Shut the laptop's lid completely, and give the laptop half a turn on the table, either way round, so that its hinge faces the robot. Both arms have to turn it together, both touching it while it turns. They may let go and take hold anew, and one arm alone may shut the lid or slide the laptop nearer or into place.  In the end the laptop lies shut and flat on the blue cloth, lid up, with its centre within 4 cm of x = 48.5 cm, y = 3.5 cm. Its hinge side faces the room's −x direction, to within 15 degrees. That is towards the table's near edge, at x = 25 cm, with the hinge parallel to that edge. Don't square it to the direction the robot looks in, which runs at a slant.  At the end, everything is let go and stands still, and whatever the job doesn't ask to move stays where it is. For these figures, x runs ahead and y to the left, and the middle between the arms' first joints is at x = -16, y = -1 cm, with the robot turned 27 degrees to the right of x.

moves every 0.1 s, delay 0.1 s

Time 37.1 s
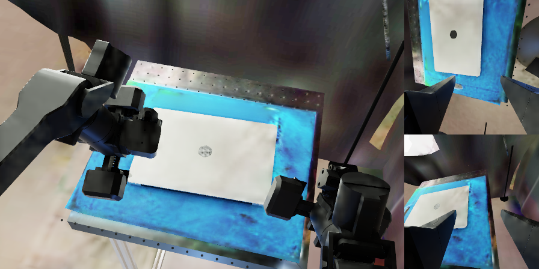C553 R548654340502553585595526482068 L468651355521594528483532407069

hold
hold
hold
hold
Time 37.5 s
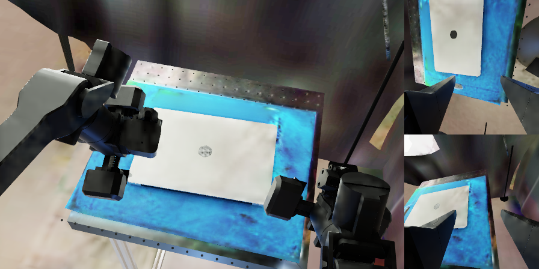C553 R548654340502553585595526482068 L468651355521594528483532407069

hold
hold
hold
hold
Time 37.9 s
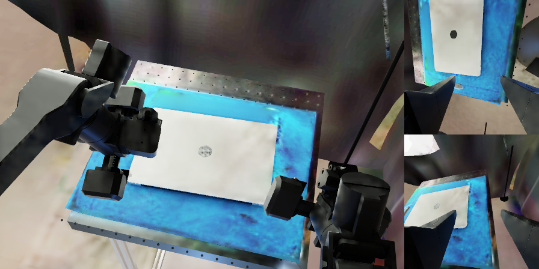C553 R548654340502553585595526482068 L468651355521594528483532407069

done
